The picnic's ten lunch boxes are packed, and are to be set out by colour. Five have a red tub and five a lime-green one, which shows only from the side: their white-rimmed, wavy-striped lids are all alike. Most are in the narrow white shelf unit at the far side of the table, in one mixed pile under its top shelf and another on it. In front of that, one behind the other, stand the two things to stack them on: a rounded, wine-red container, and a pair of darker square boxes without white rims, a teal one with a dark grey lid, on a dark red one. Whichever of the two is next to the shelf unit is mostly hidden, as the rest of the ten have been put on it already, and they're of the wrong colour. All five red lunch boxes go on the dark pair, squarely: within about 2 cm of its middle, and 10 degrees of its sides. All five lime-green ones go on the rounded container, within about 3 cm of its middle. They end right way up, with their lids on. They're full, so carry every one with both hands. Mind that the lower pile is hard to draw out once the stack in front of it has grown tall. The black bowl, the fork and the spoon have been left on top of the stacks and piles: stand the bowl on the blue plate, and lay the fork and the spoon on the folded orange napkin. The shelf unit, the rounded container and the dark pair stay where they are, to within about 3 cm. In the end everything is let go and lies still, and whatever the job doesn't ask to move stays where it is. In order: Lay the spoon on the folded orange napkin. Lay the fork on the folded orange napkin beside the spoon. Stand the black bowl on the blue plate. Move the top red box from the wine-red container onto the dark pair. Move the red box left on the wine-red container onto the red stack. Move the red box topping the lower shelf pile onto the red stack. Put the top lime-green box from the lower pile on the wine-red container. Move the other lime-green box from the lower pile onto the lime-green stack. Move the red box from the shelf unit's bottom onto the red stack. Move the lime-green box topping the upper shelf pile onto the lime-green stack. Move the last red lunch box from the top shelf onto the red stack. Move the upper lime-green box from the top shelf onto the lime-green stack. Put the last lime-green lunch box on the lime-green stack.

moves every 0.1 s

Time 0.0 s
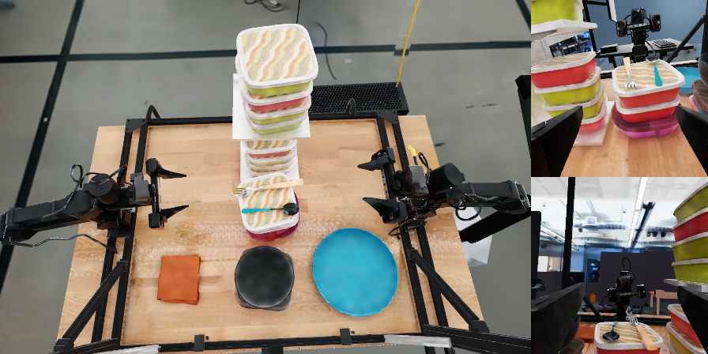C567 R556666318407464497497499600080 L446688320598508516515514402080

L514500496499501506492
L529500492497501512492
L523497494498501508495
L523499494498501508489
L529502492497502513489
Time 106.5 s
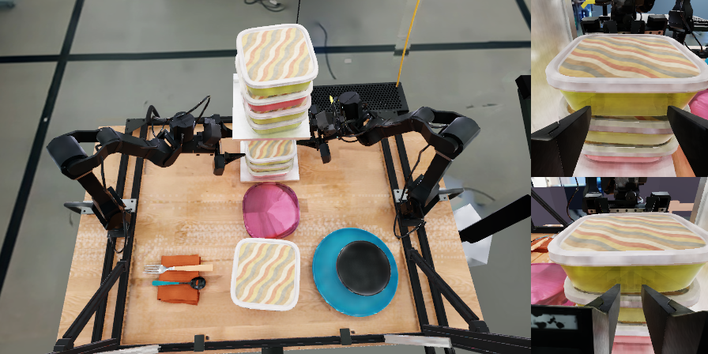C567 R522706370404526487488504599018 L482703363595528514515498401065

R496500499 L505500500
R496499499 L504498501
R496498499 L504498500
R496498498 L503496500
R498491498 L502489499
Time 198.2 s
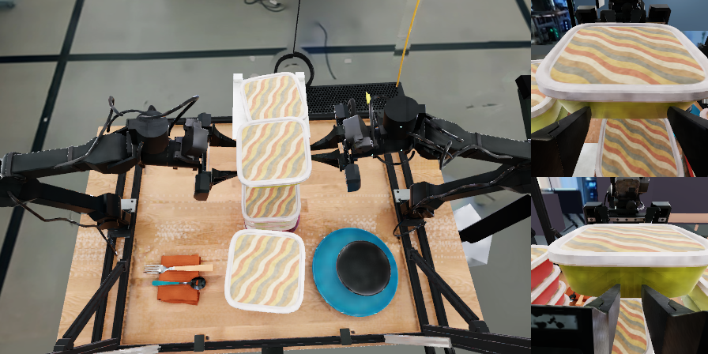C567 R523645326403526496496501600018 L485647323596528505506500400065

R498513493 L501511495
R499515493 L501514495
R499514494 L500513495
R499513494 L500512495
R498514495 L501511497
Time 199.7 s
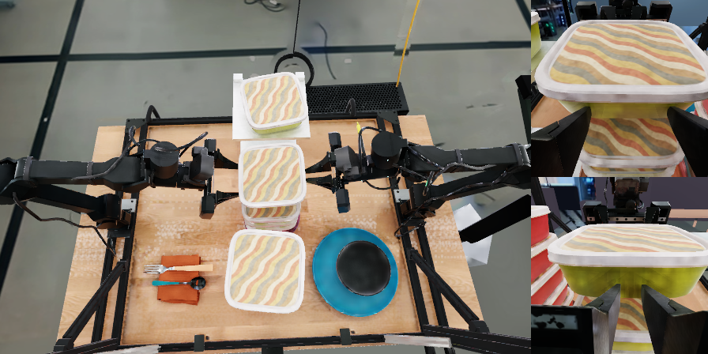C567 R522665321404527498498500600018 L485667318595530504504500400065

R498515497 L501512497
R499513497 L501510499
R499512497 L501510499
R499511498 L501508499500501499500
R499510498 L501507499
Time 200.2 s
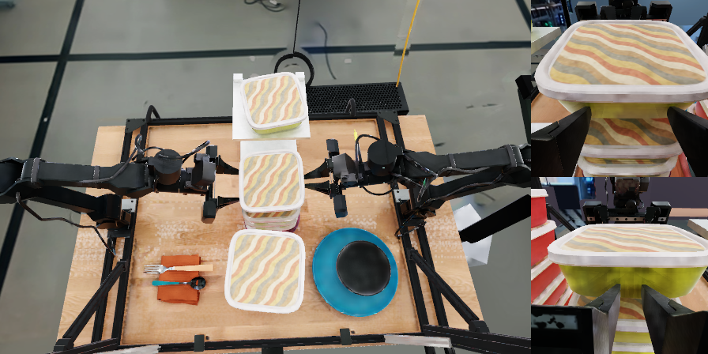C567 R522671320404527498498500600018 L485673317595530504504500400065

R500508498 L501506500
R499507498 L501504499
R499507499 L501504500
R499507499 L501503500
R500506499 L501502500
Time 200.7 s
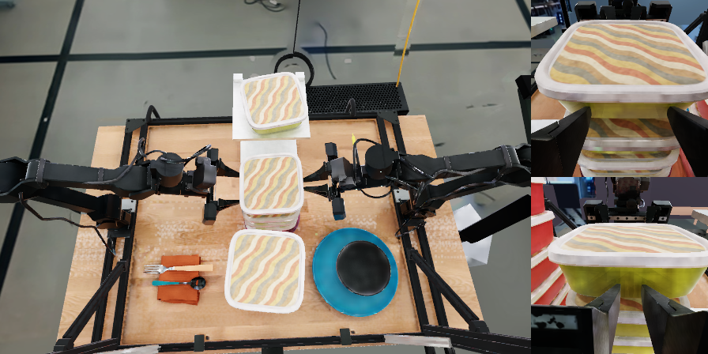C567 R522675320404528498498500600018 L485677317595530503504500400065

R499505499 L501502500
R499505499 L502502500
R499505499 L501502499
R500504499 L501502500
R499504499 L501501500
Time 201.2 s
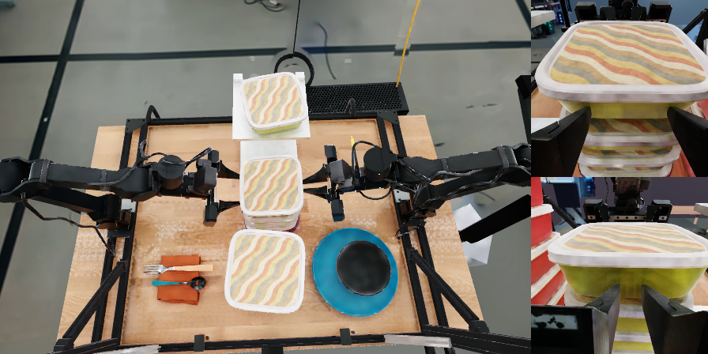C567 R522678319404528498498500600018 L485679317595530503504500400065

R499505499 L501501500
R499504499 L501502500
R500505499 L501502499
R500504500 L501502499
R499505499 L501502500
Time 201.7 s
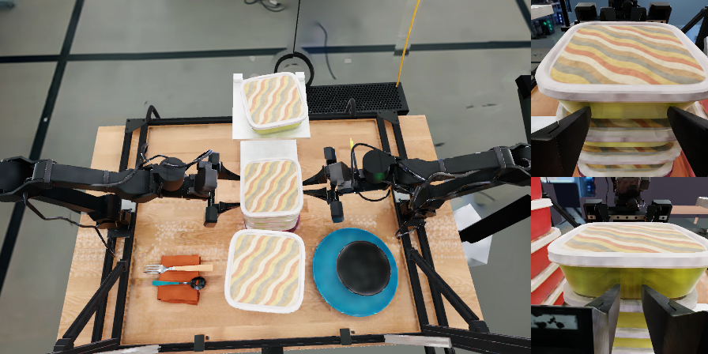C567 R522680319404528498498500600018 L485681317596529503504500400065

R499503500
L501498500
L501498500
L501498500
L501498500
L501498500
L501498500
L501498500
L501498500
R502500499 L499498500
R504500499 L497498500
R513492499 L488490501
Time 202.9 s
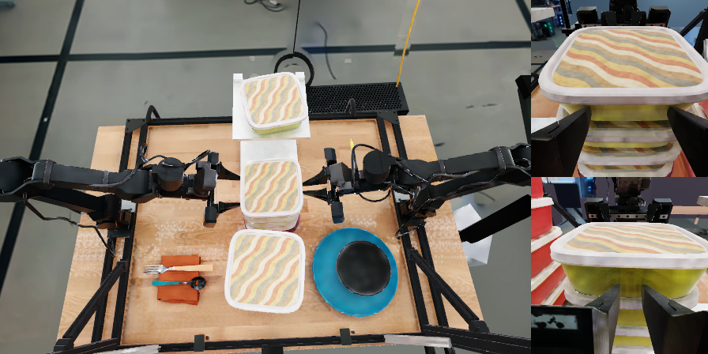C567 R523680319404527498497500600018 L484680317596528504504500400065

R522484500 L479484501
R523482504 L477483504
R520484508 L480483507
R513491512 L488489510500499499500
R506496513 L495495511
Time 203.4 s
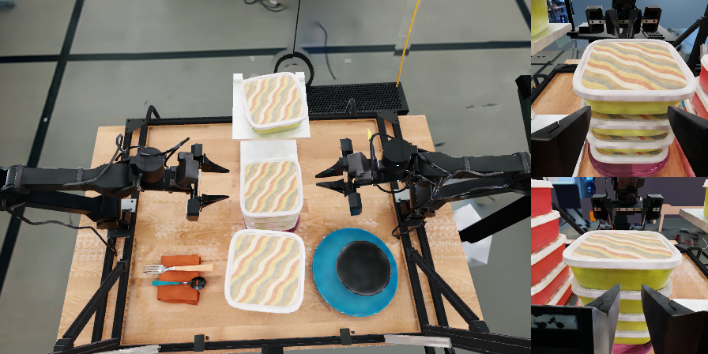C567 R532673323404528498498501600018 L475673320596528504505499400065

R503498514500499501500 L498498512500499500500
R503498514 L498498512
R503499512500498500500 L499498510500499500500
R502499512 L499498510
R502500513 L500499511500499500500
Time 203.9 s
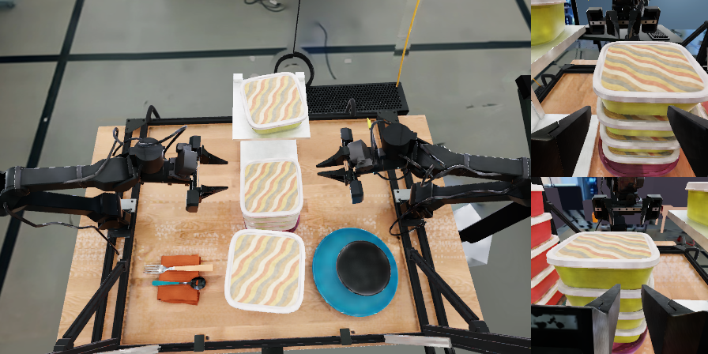C567 R533673330404527496496502600018 L475672325596528506507499400065

R501500514500499500500 L500500512
R501501514 L500499512500498500500
R501500514500498500500 L500500512
R501500515 L500499512
R501500514500498500500 L500499513501499500500
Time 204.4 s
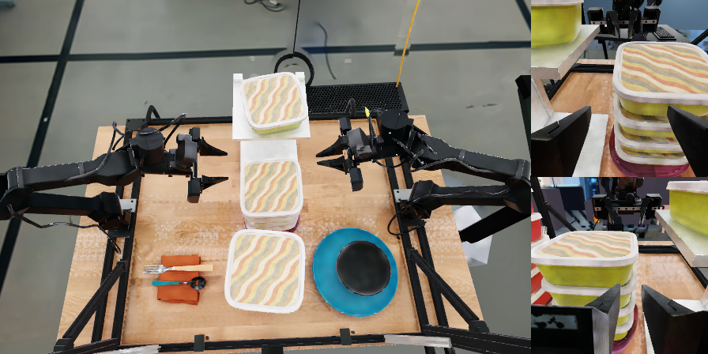C567 R533673337404527493494502600018 L474672332596528508509499400065

R501501509 L500498508
R501500510 L501499508
R501500512500499500500 L501499509500499500500
R501500515 L500499512
R501500514500498501500 L500499512500499499500
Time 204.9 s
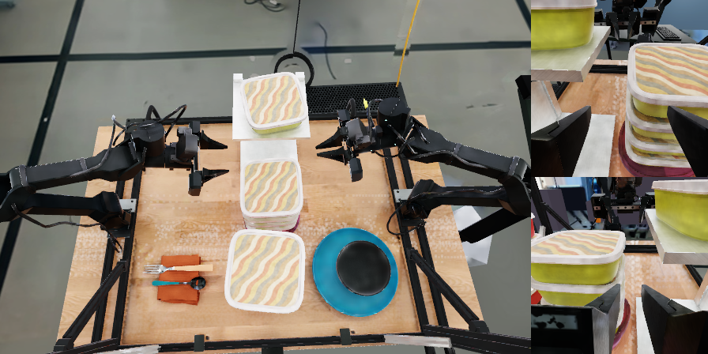C567 R533673343404527492492503600018 L474672337596528510511499401065

R501500514 L500499513
R501500514500498500500 L500499512500499500500
R501500514 L500499512
R501500509 L501500508500499500500
R501499509 L500498508
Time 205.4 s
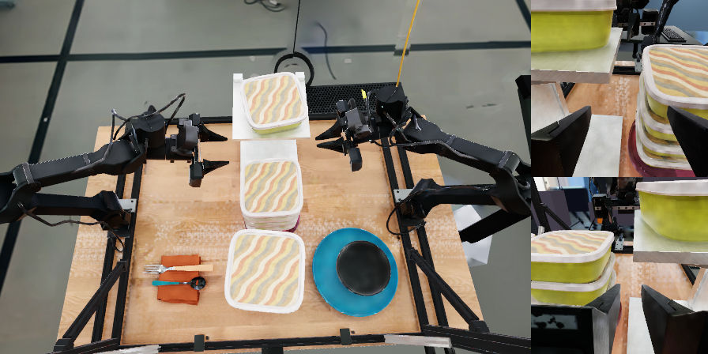C567 R533673350404526490490503599018 L474671342596527511512499401065

R501498512500499500500 L500497509500499500500
R501497515 L500496512
R501497514500498500500 L500496512500498500500
R501497514 L500496512
R501496514500498500500 L501496511
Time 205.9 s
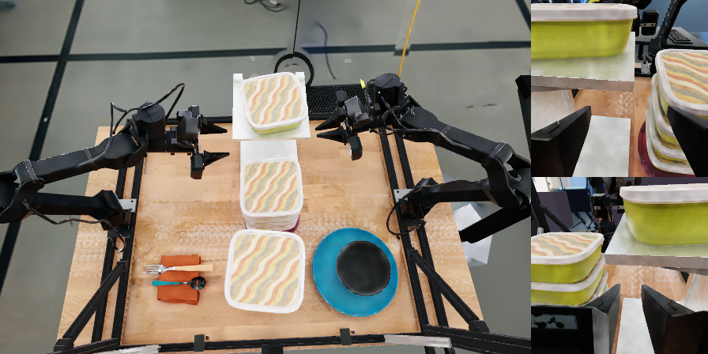C567 R534672357404526488488504599018 L474669348595527514515499401065

R501496514 L500495513
R501498509 L500497508500499500500
R500497508 L500496506
R500494510500499500500 L501493508
R501492513 L500491511500499500500
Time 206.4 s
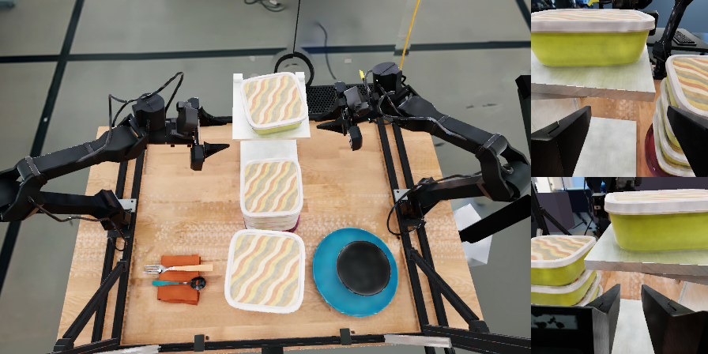C567 R534669362404526486487504599018 L474667352595527515516498401065

R501493512500498500500 L500492510
R501494511 L500494509500499500500
R501494510 L500493508
R501495509 L500495508
R500495508 L500494506500499500500
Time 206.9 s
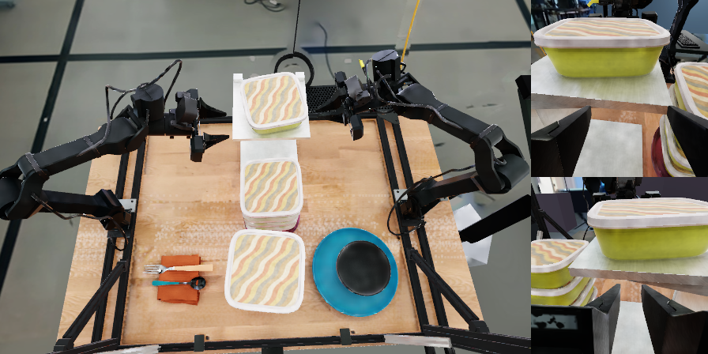C567 R534667368405526485485504599018 L474664357595527516517498401065

R500496507500499501500 L501495505
R501490515500498501500 L501488513500498500500
R502484524500498500500 L501482521
R502487517 L500488515
R501495506 L500497504
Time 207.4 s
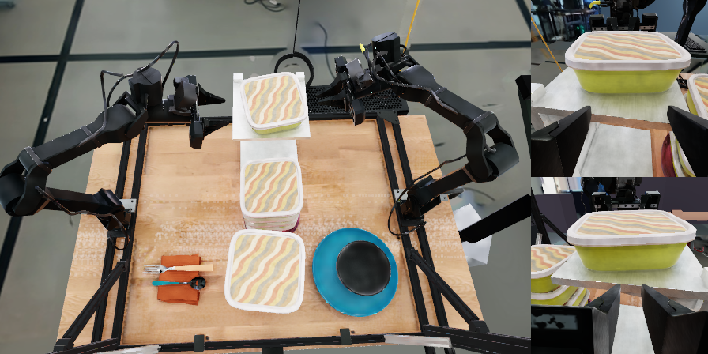C567 R534662375405525483483504599018 L474658363595527518519498402065

R500501500
hold
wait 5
R494499500500499500500 L506500501500499500500
R488499499 L512499501
R486499499500498500500 L515499502500498500500
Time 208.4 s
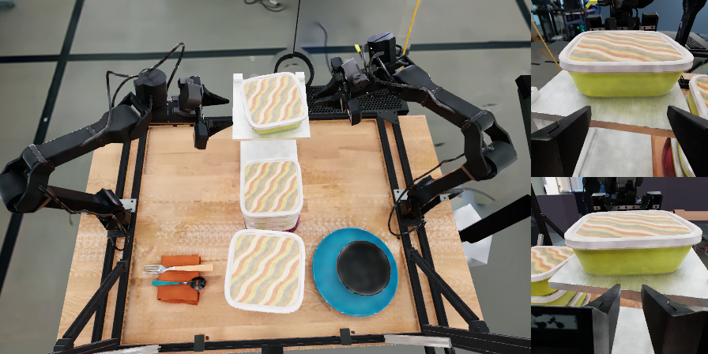C567 R531662375405525481482504598018 L477659363594527519520498402065

R487499499 L513498502
R492499500 L508499501
R493499500 L508499501
R492500500 L509498500500499500500
R490500499500499500500 L510499500
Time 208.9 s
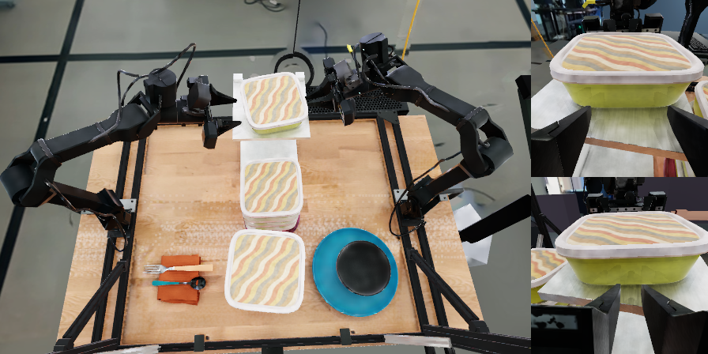C567 R527662374405525480481504598018 L482659364594528520521498402065

R491499500 L509499501
R492499500 L508499501500499500500
R493500500 L507499501
R494500500500499500500 L507499501
R496499500 L504500501
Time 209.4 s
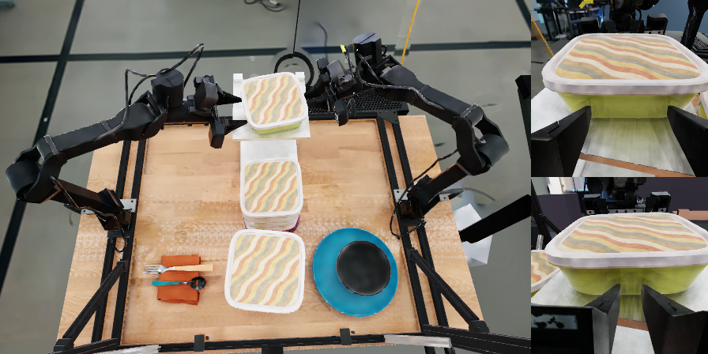C567 R523662374405525480480504598018 L485659364594528521522498403065

R496499498 L503499500
R496500497 L503500500
R497501498 L503500499
R498493498 L502492500
R499484498 L502484500
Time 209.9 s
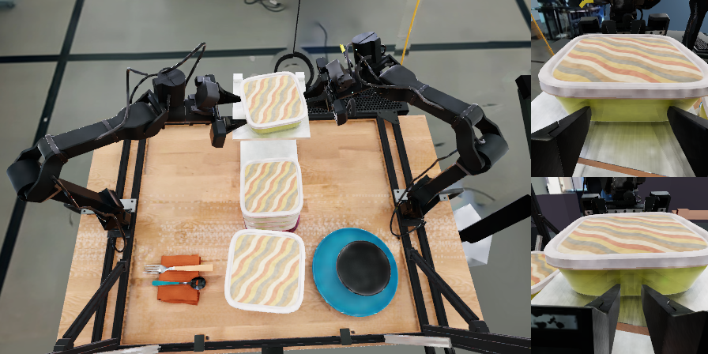C567 R523661374405526480481505598018 L486658365593529522523498403065

R498487499 L501487499
R498494498 L501495499
R498499498
R498499498
R499499498
R498499498 L502499499
R498500498 L502500499
R498499498 L501498499
R498499498 L502499499
R499499498
R498499498
R498499492 L501499494
R498499486501500500500 L501500488
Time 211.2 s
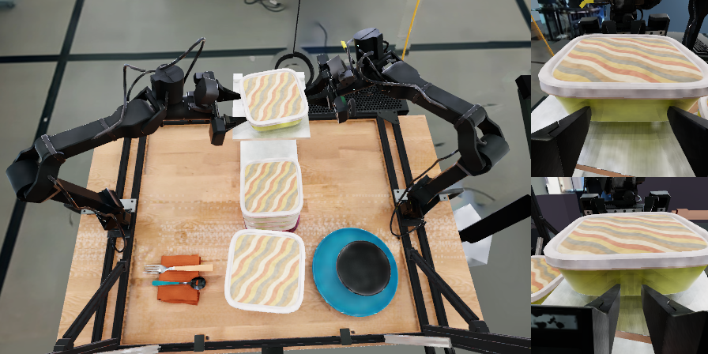C567 R523659373405526480481505598018 L486655363593528522523499403065

R498499482500501500500 L500501485500502500500
R498498482 L500500486
R498498485500501501500 L500499488500502499500
R498498485 L501500487
R498499484501501500500 L500500487500502500500
